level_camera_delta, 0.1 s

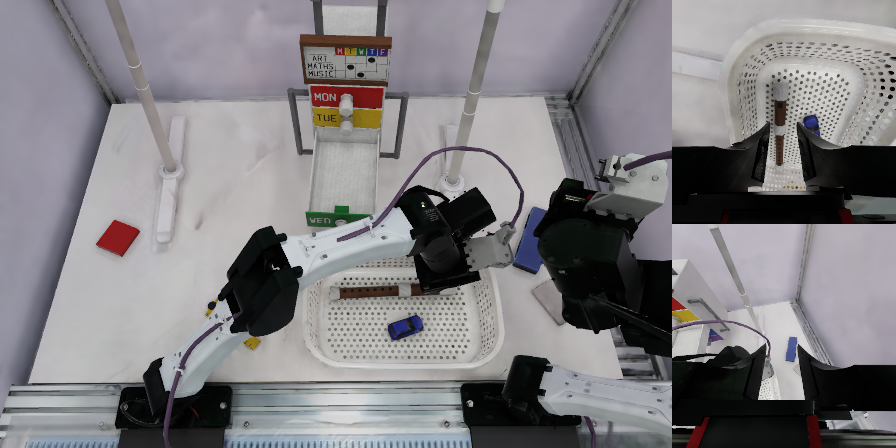R 303 552 359, 27 13 95, 96 0 -27, 47. L 167 860 389, 37 93 6, 9 3 -100, 39. Camera 944, -2 86 51, 100 2 0

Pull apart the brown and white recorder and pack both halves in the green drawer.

R500500500500500500501 L493514500496501506499
